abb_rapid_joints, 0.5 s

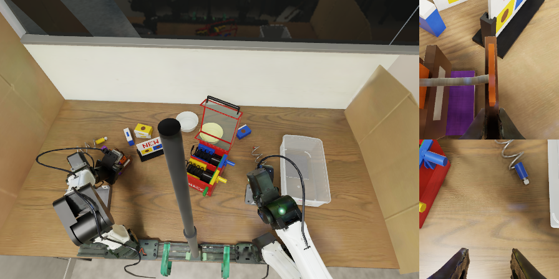R joints 27 44 56 -70 16 25, 189 -212 222, 57 -3 -82, -6 -100 0, 33. L joints 36 87 46 -25 41 58, 314 352 88, 63 -33 -70, -48 -88 -1, 9. Camera -112 -36 1008, 54 0 -84, 3 -100 2
T_ROB_R: MoveAbsJ [26.7,44.1,55.7,-69.6,16.4,24.8], vmax, fine, tool0;
T_ROB_R: g_MoveTo 33.4;
T_ROB_L: MoveAbsJ [36.4,87.4,46.4,-25.0,40.9,57.6], vmax, fine, tool0;
T_ROB_L: g_MoveTo 8.8;

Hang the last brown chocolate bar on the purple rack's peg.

T_ROB_R: g_MoveTo 34.1;
T_ROB_L: MoveAbsJ [37.6,90.7,48.3,-24.7,40.8,58.6], vmax, fine, tool0;
T_ROB_L: g_MoveTo 0.0;
